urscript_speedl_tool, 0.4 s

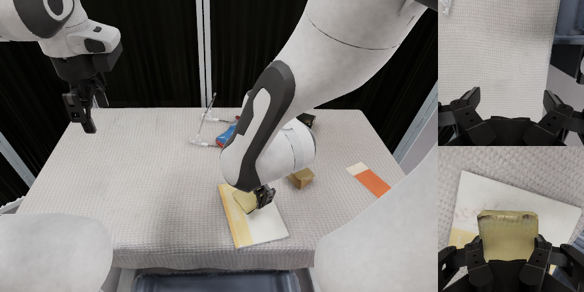R 81 609 446, -1 100 -1, 52 0 -86, 59. L -273 353 473, -2 100 0, 2 0 -100, 85. Camera 669, -1 69 73, 100 2 0

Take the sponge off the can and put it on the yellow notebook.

speedl(in_tool([-0.001, 0.001, 0.000, 0.00, 0.00, 0.00]), a=5) # right
rq_move(152) # right
speedl(in_tool([0.000, 0.000, 0.000, 0.00, 0.00, 0.00]), a=5) # left
rq_move(0) # left
